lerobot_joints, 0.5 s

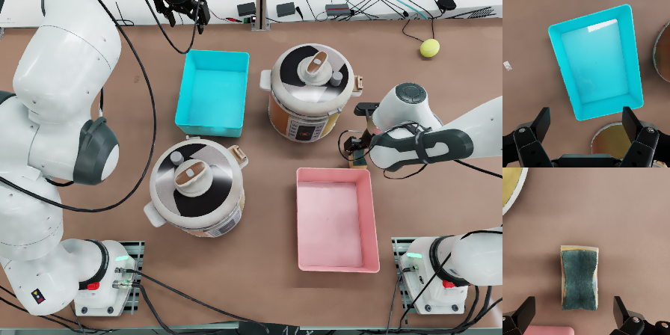R joints 12 2 15 -156 1 156 28, 349 -338 69, -2 1 -100, -2 -100 -1, 88. L joints -52 33 41 -68 -20 93 4, 624 219 367, -1 0 -100, -33 -94 0, 83. Camera -35 32 1047, 33 1 -94, -1 -100 -2
{"right_j1.pos": 12.2, "right_j2.pos": 1.5, "right_j3.pos": 15.2, "right_j4.pos": -155.5, "right_j5.pos": 0.8, "right_j6.pos": 156.3, "right_j7.pos": 27.8, "right_grip.pos": 99, "left_j1.pos": -52.5, "left_j2.pos": 32.7, "left_j3.pos": 40.6, "left_j4.pos": -67.8, "left_j5.pos": -20.5, "left_j6.pos": 93.0, "left_j7.pos": 3.6, "left_grip.pos": 94}

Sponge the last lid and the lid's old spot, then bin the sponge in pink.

{"right_j1.pos": 11.9, "right_j2.pos": 1.7, "right_j3.pos": 15.1, "right_j4.pos": -155.1, "right_j5.pos": -1.9, "right_j6.pos": 157.0, "right_j7.pos": 29.2, "right_grip.pos": 100, "left_j1.pos": -49.9, "left_j2.pos": 33.7, "left_j3.pos": 38.8, "left_j4.pos": -64.7, "left_j5.pos": -20.5, "left_j6.pos": 91.8, "left_j7.pos": 4.1, "left_grip.pos": 94}
